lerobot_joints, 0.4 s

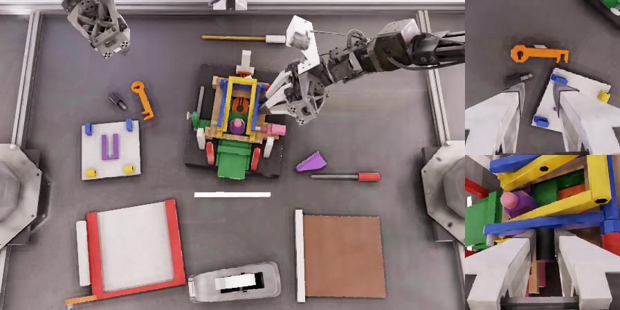R joints -41 14 39 94 43 -97, 160 -68 68, -21 81 -55, 86 -12 -50, 13. L joints 47 -5 18 -13 71 21, 225 187 185, -6 -24 -97, -87 -46 17, 22. Camera -161 14 798, 30 -2 -96, -1 -100 1
{"right_j1.pos": -41.1, "right_j2.pos": 14.3, "right_j3.pos": 38.7, "right_j4.pos": 93.7, "right_j5.pos": 43.2, "right_j6.pos": -97.3, "right_grip.pos": 22, "left_j1.pos": 46.6, "left_j2.pos": -5.3, "left_j3.pos": 18.0, "left_j4.pos": -12.5, "left_j5.pos": 70.9, "left_j6.pos": 21.1, "left_grip.pos": 36}

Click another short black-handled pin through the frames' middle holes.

{"right_j1.pos": -41.1, "right_j2.pos": 14.3, "right_j3.pos": 38.7, "right_j4.pos": 93.7, "right_j5.pos": 43.2, "right_j6.pos": -97.3, "right_grip.pos": 1, "left_j1.pos": 52.3, "left_j2.pos": -7.1, "left_j3.pos": 22.3, "left_j4.pos": -16.1, "left_j5.pos": 70.0, "left_j6.pos": 45.4, "left_grip.pos": 36}
